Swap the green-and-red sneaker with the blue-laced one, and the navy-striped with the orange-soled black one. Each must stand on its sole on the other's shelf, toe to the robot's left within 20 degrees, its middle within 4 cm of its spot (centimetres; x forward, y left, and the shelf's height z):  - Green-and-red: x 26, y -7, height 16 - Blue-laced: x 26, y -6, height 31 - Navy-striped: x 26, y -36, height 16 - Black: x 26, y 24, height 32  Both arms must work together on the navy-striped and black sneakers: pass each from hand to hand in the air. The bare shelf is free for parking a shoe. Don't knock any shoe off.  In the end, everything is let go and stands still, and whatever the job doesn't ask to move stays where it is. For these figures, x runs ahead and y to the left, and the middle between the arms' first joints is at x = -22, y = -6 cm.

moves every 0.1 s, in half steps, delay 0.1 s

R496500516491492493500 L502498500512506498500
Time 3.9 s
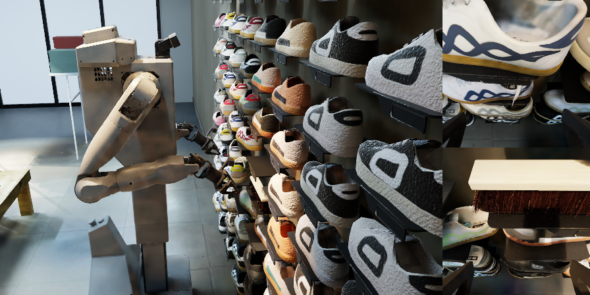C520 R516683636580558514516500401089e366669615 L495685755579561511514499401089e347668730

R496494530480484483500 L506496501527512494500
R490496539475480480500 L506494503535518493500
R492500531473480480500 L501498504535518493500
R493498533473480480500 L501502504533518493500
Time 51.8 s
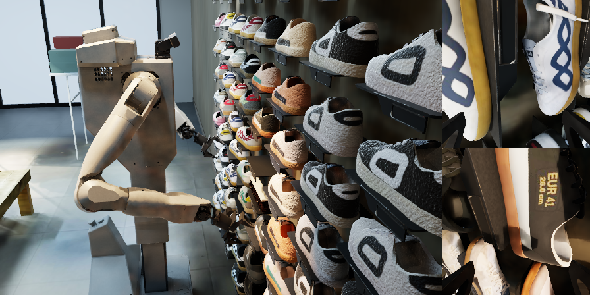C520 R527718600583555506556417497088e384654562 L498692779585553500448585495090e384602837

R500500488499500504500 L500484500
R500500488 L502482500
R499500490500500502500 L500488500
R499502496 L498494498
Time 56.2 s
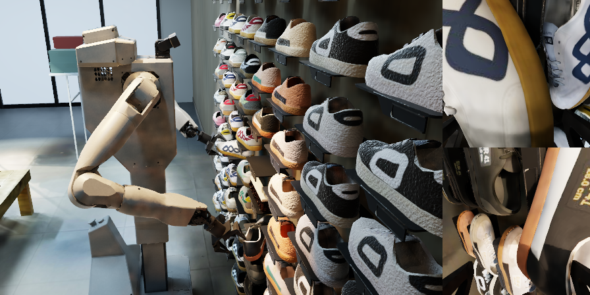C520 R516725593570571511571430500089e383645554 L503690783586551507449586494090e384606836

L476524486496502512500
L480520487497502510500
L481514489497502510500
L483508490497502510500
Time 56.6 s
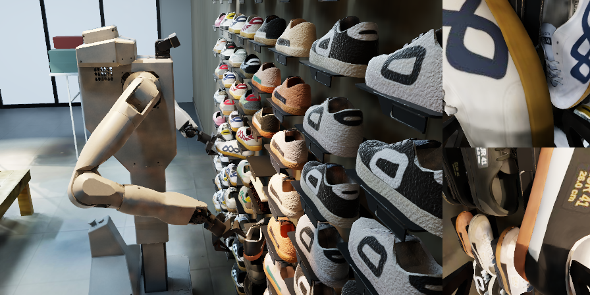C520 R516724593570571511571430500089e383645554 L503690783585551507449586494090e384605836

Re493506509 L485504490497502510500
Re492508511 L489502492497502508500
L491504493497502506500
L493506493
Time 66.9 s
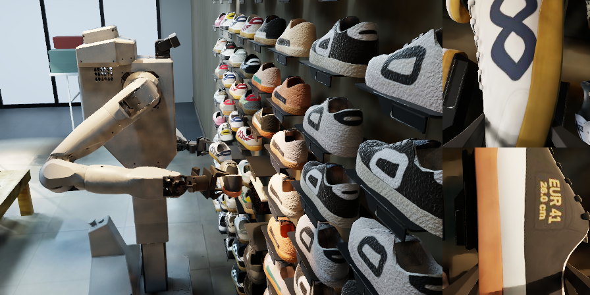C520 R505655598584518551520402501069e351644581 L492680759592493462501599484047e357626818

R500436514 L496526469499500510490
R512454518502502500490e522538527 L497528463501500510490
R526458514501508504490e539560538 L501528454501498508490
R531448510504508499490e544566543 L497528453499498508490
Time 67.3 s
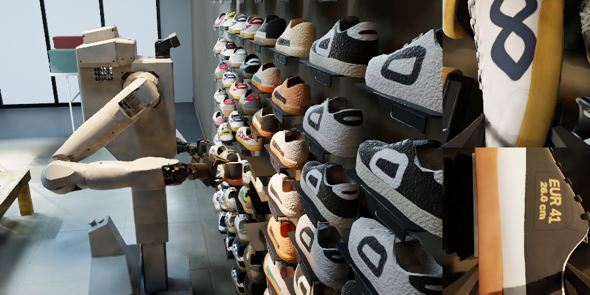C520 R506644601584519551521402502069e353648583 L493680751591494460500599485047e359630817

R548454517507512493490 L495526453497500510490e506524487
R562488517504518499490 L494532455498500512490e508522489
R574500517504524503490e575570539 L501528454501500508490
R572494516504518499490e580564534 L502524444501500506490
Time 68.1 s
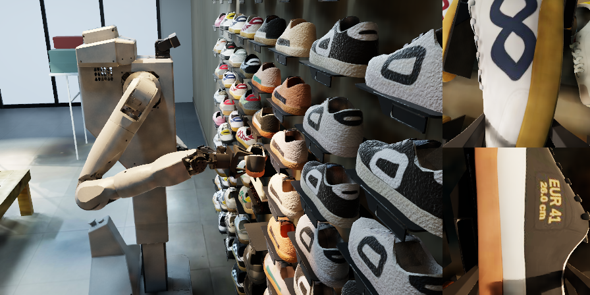C520 R528638606593515534518402496069e376669594 L494682730590494456499599483047e361643808

R498522502 L499528451501500510490
R498518502 L495524467499498508490
R497512504 L493526475499498510490
R497510504 L493530477499500510490
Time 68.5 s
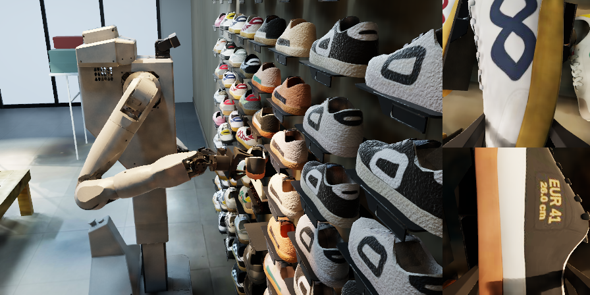C520 R528641605593516534518402496069e375669594 L495682723589494455499599484047e362648804

R497512504 L492530473499500510490
R497514504 L492528475499500510490
R497512504 L491530479500498512490
R497512504 L491530480501498510490
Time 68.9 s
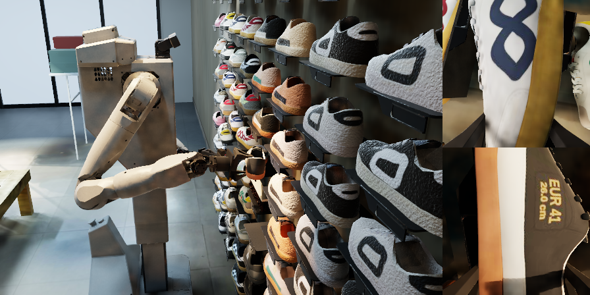C520 R528641605593515534517402496069e375669595 L496682719588493454499599484047e363650802

R498514502 L491530479499500510490
R498516502 L491528479499500510490
R498516502 L490530484501498510490
R497514504 L489530490501498510490
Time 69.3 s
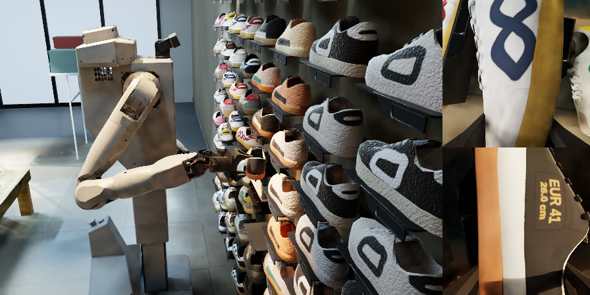C520 R528641605593514534516401496069e375669595 L496682716588493453499599484047e364652801

R497514504 L487532494498498512490
R498516502 L488530496498498512490
R497514504 L488530496500498512490
R497512504 L487530494500500512490
R497510504 L488524496499500508490
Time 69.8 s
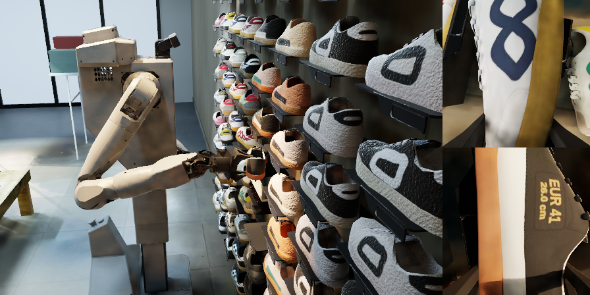C520 R529641605593513533516401496069e375669595 L496683715588495454498599485047e364652800

R498508502 L492516499
R498506502 L496508499
R497506504
R497506504
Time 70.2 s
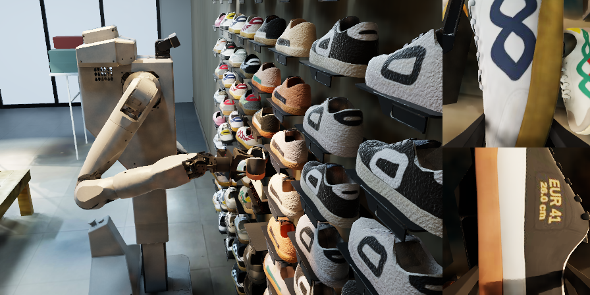C520 R529641605593513533516401495069e375669595 L495686715588497454495599484047e363652800

R498506502
R498506502
R500504502
hold
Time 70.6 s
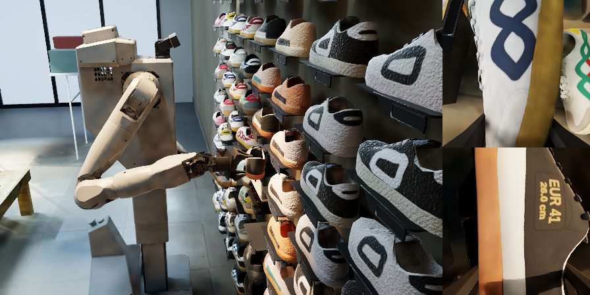C520 R528641606593514534516401495068e374669595 L495686715589497454495599484047e363652800

hold
hold
R500500502500498500518
R500500502500498500518
R500500502500500500516
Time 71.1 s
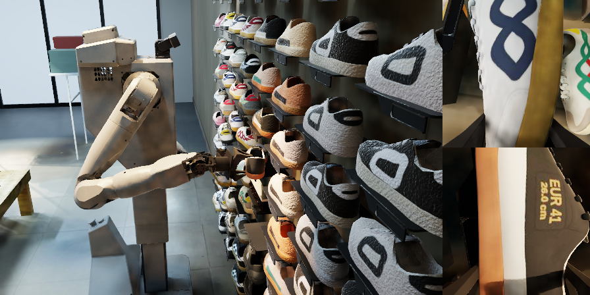C520 R528642607592514536517402495076e374669595 L495686715589497454495599484047e363652800

R504492484496506497500
R504490486
R503494492
R503496496
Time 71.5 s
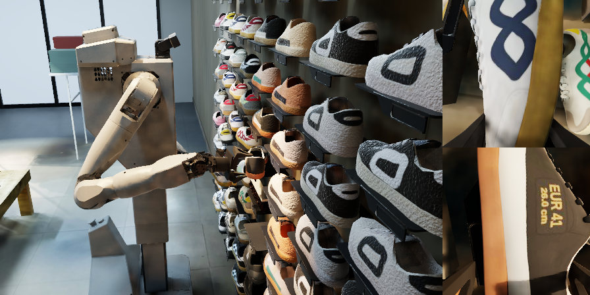C520 R528642607592515536518402495084e374669595 L495686715589497454495599484047e363652800

R475492488
R449488479
R434502493500498500506
R437516519502494502506
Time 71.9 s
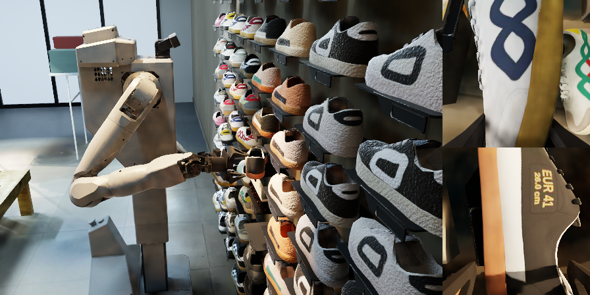C520 R523641603593514534517402496085e369666596 L495686715589497454495599484047e363652800

R451532544502492502500
R464538555500492502500e464496570
R471542564500490502500e475504579
R473536561502492500500
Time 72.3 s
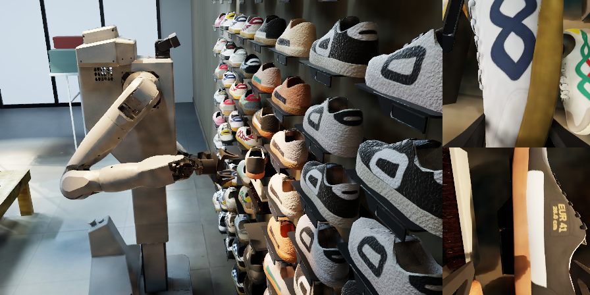C520 R513647612591516539518402497088e359662604 L495686715589497454495599484047e363652800

R475534561502492500500
R471538559500492502500
R481526536
R481526536502494500500
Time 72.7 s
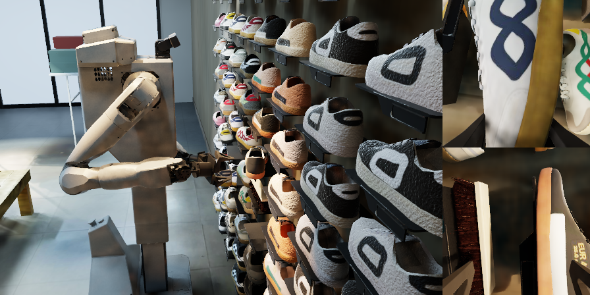C520 R509653624588515544518402498088e354661614 L495686715589497454495599484047e363652800

R479530548500492500500e480486529
R471540564500490502500
R480526538
R481526536502494502500
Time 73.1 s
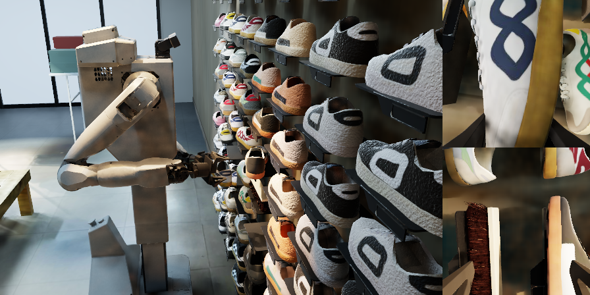C520 R505657633586515548517401499088e350658619 L495686715589497454495599484047e363652800

R479532548500492500500
R471542564500490502500e477476493
R481530536e482482483
R481528534500494502500
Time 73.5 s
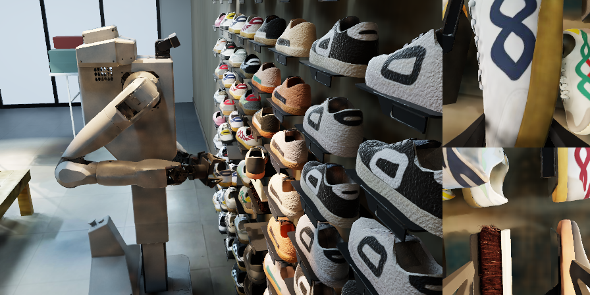C520 R501663643584514553517402499088e347656621 L495686715589497454495599484047e363652800

R480532544498492500500
R473540563500490502500
R481528536e490488484
R481526536502496502500e491488477
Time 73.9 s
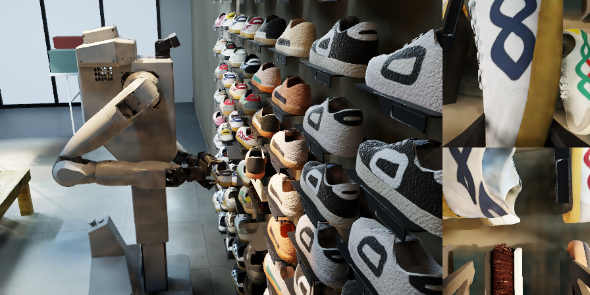C520 R497669652581515557517402501088e345653620 L495686715589497454495599484047e363652800

R477532545500492500500
R474538557500490500500
R481530536500494502500
R486520530500496502500e499496482
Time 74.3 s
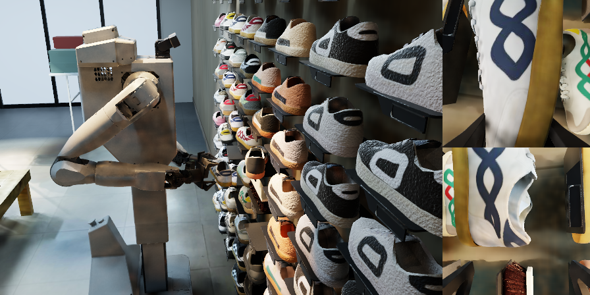C520 R494674660578515560517402501088e343652617 L495686715589497454495599484047e363652800

R486520528500496502500e501496478
R486518530500494500500
R489516523
R492516517498496502500
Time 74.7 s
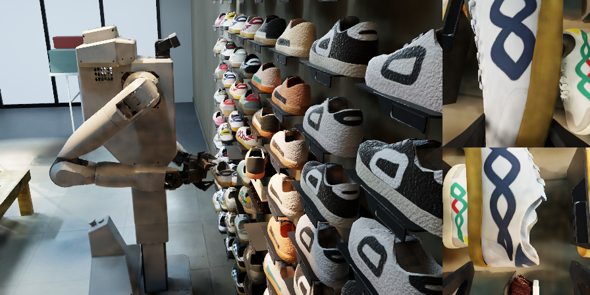C520 R491677666577514562517402502088e343651615 L495686715589497454495599484047e363652800

R492510517e502500486
R494508513
R494510513
R494510511500498500500
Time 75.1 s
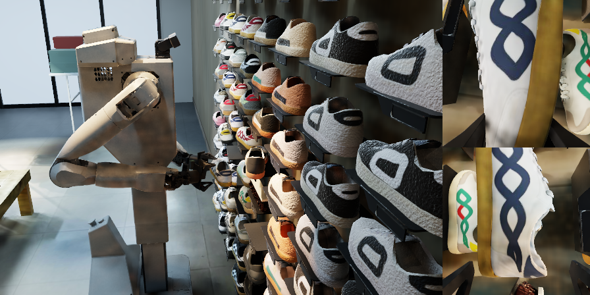C520 R490679669576515564518402502088e343651614 L495686715589497454495599484047e363652800

R494508513
R497506510
R499502504e504502488
Re504502486
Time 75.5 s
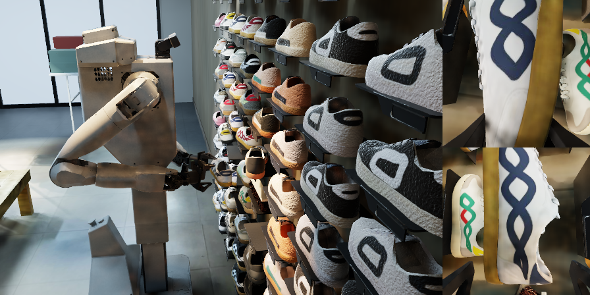C520 R489681671575515564518402503088e343651614 L495686715589497454495599484047e363652800

hold
hold
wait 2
R516508516
R528514530500502498500
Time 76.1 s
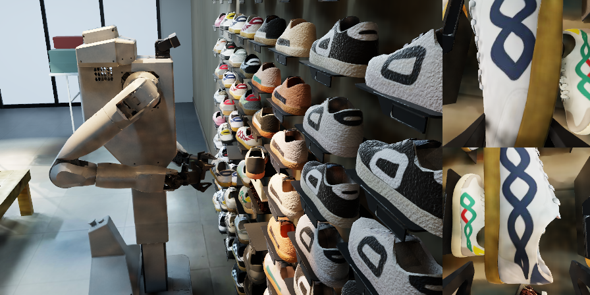C520 R489681671575515564518402503088e344651613 L495686715589497454495599484047e363652800

R536512533499504496500
R527506520e526524504
R522504515e523520491
R518506513
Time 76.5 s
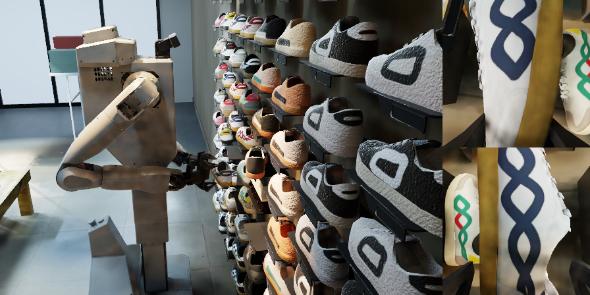C520 R494683676577514563516401502088e348656616 L495686715589497454495599484047e363652800

R518504513
R516500512
R515502510
R515504510e518514490
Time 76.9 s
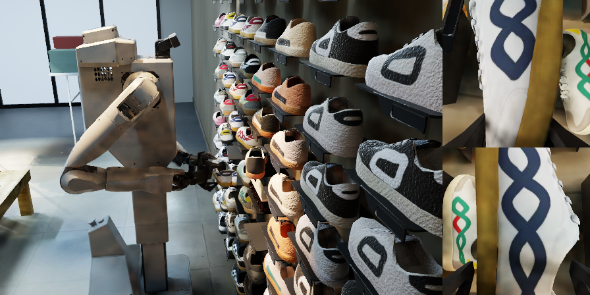C520 R497684679576514563516401503088e351659615 L495686715589497454495599484047e363652800

R515504510e520514487
R511502508
R508500503500500498460
R504500501500500500460
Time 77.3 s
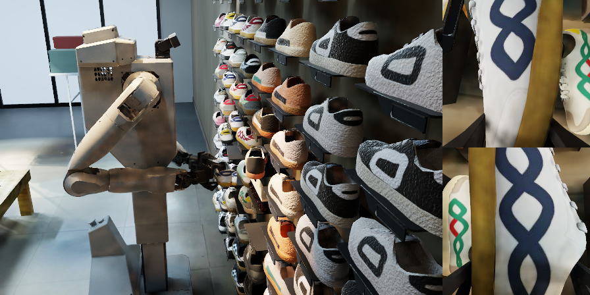C520 R499684681577514563516401502082e354661615 L495686715589497454495599484047e363652800

R502502498500500500460
R502498498500500500460 L502502502500500500460
R502500500500500500460 L500502500500500500460
R502498500500500500460 L500500500500500500460
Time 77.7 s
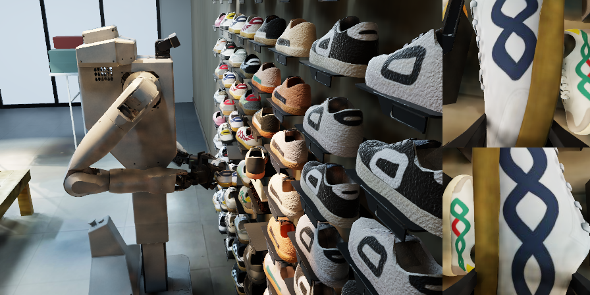C520 R499685681576515563517401503065e354661615 L495686715589497454495599484045e363652800

L500500500
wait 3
L500500500500500500518
L500502500500500500518
L500500500500500500517
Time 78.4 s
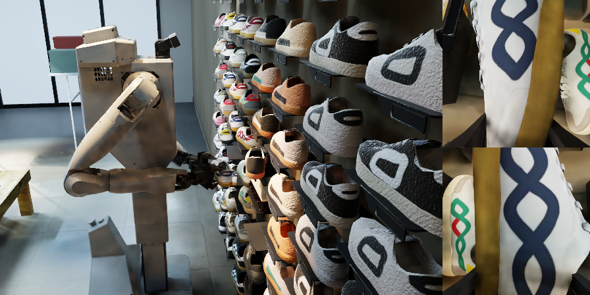C520 R499685681576515563517402503066e354661615 L495685715589497454495599484053e363652800

L500504500
hold
hold
hold
R504498470 L480504511502500502514
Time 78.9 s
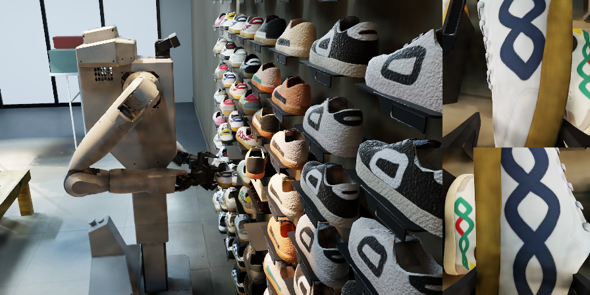C520 R499686680576516562518402503066e354661614 L495685715589496454495599484062e363652800

R508498441 L461504521502500500514
R511498421 L445508529500500500508
R503500450e505492452 L457520520
R502504460e507492452 L459518520503500507515
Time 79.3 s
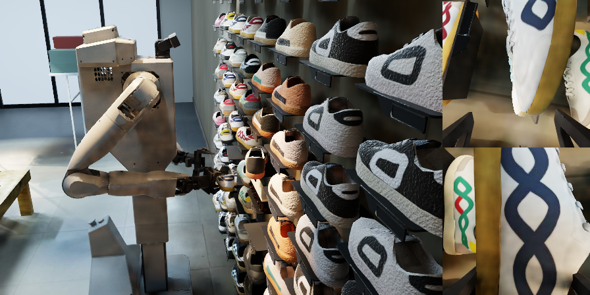C520 R502687669577516561518402504066e355661609 L489684718588494453497598483075e360647803

R503508452 L454514528503498505515
R510516429 L445510533502498502509
R512526429500502500490 L457520520
R508532441 L479518509
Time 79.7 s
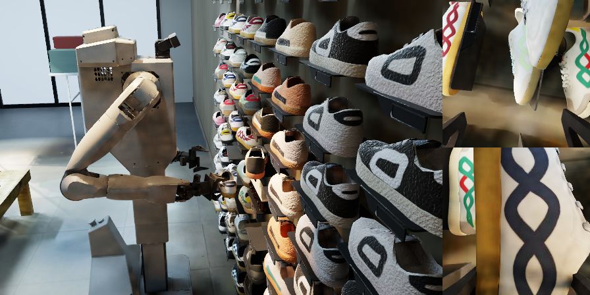C520 R504689657577516561517402504066e357660601 L482683722588494454498598483089e357641807

R508536443502502500490 L493512505
R505522462 L497510504
R508520459e510498475 L499506504
R509524451 L500504502e509496509
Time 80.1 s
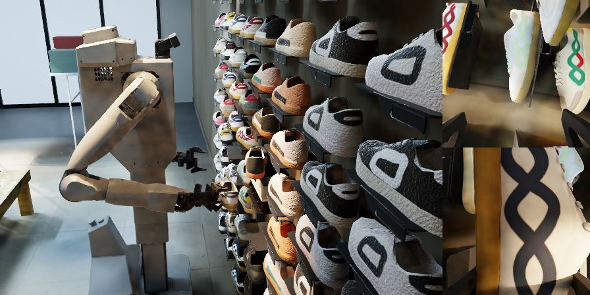C520 R505696647578517560518402504066e358659597 L480685722589496454496598483089e356639808

R513536439502502500490 L498504502e509496509
R512524455
R512516461
R513518453
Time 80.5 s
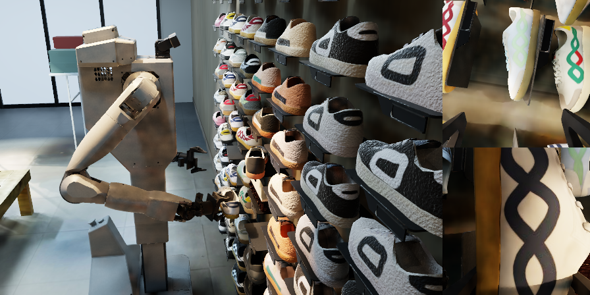C520 R506702637579518559519402504066e361659592 L480685723589496454496599484089e356639809

R517532438502502498490
R515520452
R514516462
R514520456504500499490
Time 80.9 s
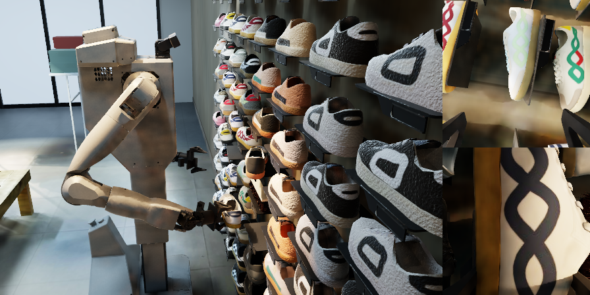C520 R509708627579517558519402504066e364660589 L480685723589496454496599484089e356639809

R517534438
R515518452500504500490
R514514456
R515518452505502497490
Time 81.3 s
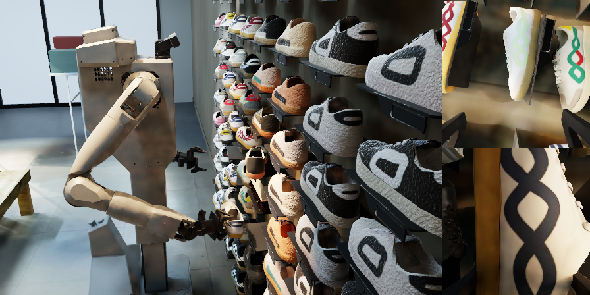C520 R510714618580518557520402504066e367661586 L480685723589496454496599484089e357639809

R517534440
R533530442500514500490
R546516458500522498490
R564500491505532497490
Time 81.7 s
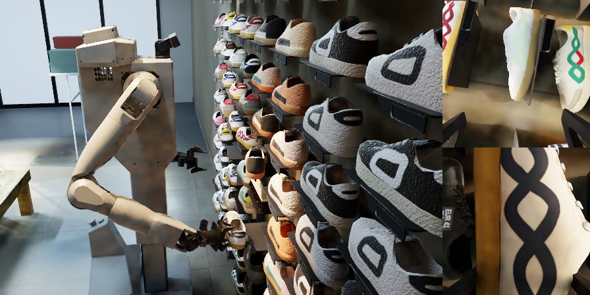C520 R514721607583519553520402503066e371663586 L480685723589496454496599484089e357639809

R565496509505534497490 Le509498507
R546490515505524497490 Le509498507
R538488516505514497490
R535496509502510498490
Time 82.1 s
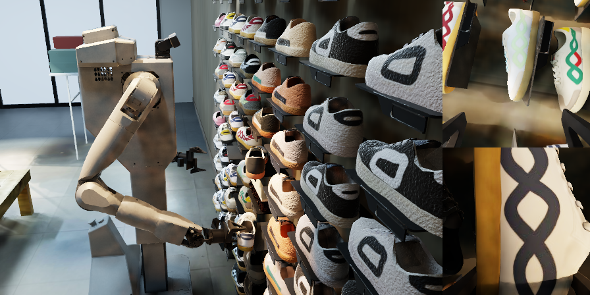C520 R524722609591518537520402498066e374669596 L480686722589496454495598483089e357638810

R540496502503512496490
R533492507503508496490
R517500507
R506508503
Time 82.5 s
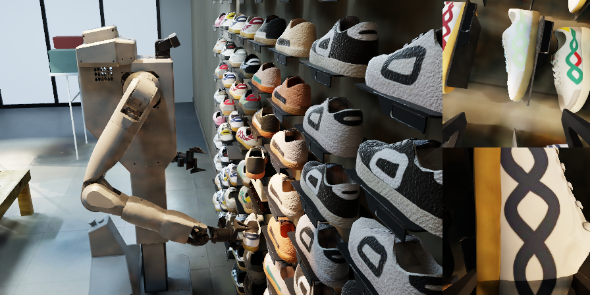C520 R530722609593518531519402497066e378672600 L480685722589496454496599483089e357638810

R500512498
R502510500
R502514500
R502518500
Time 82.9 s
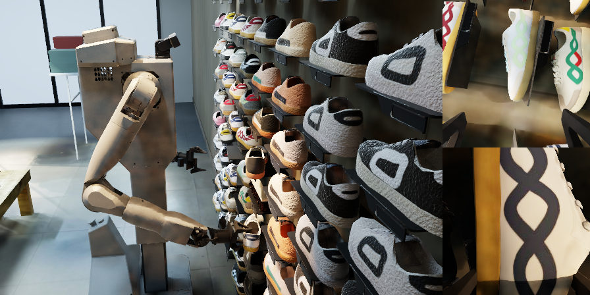C520 R530724609594516531518402497066e379673600 L480685722589496454496599483089e358638810

R502514498
R502508498e505500491
R500506498e503498492
R500506502
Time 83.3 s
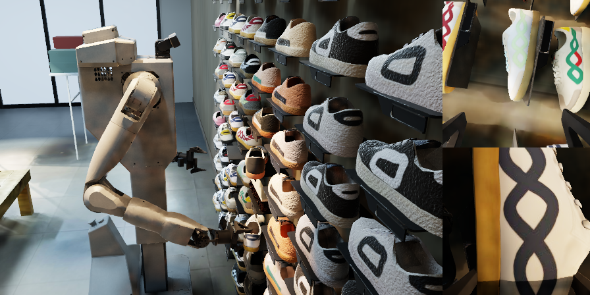C520 R531724610594515531517402497066e379673601 L480685723589496454496599483089e358638810

R498504500
R498506500
R500506500
hold
R500502500500500500521
R498502500500500500521
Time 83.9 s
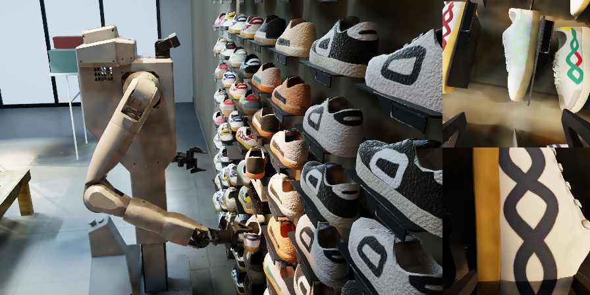C520 R531724610594515531517402496066e380673600 L480685723589496454496599483089e358638810

R498504500500500502519
hold
hold
hold
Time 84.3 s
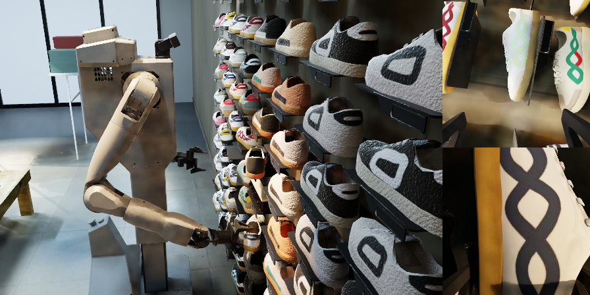C520 R531725609594515531517402496085e379673600 L480685723589496454496599483089e358638810

hold
R473496490499502496500
R448490482497504492500
R451488501497504495500
R473484520
R497468538
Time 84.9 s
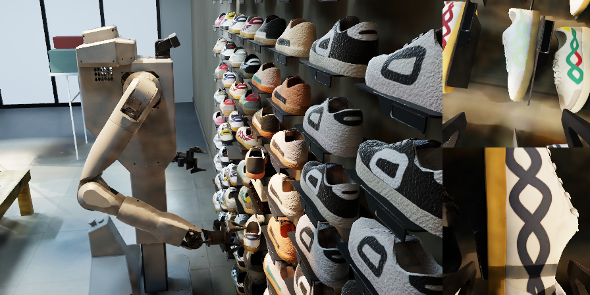C520 R524724608595514529515401498085e374670600 L480685723589496454496599483089e358638810

R504458543501502494500
R516478516
R529496498
R525498493e522508487
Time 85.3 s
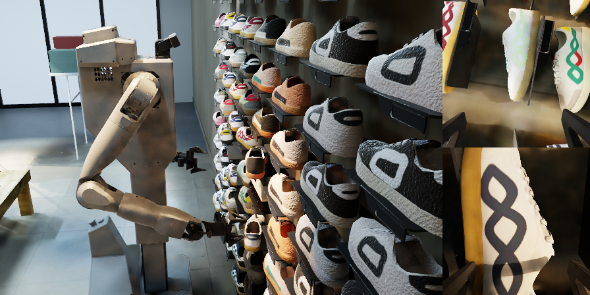C520 R525718614595511529513401497085e373670603 L480685723589496454496599483089e358638810

R531494492e526508486
R530496488
R532496490
R523494493
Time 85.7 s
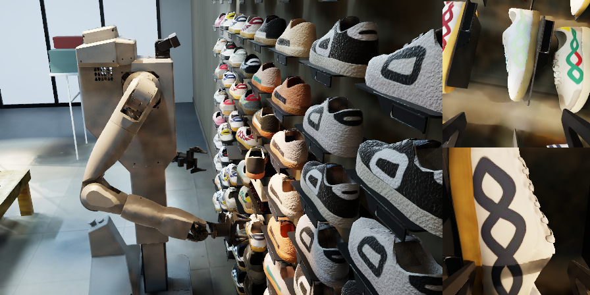C520 R530718613595511529513401497085e376672601 L480685723589496454496599483089e358638810

R517494494
R517496494
R519498493
R521496493
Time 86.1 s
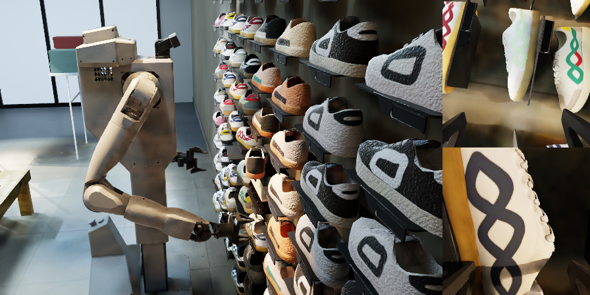C520 R533718613595511529513401497085e379673601 L480685723589496454496599483089e358638810

R519496495
R517496494
R511496495
R507496497
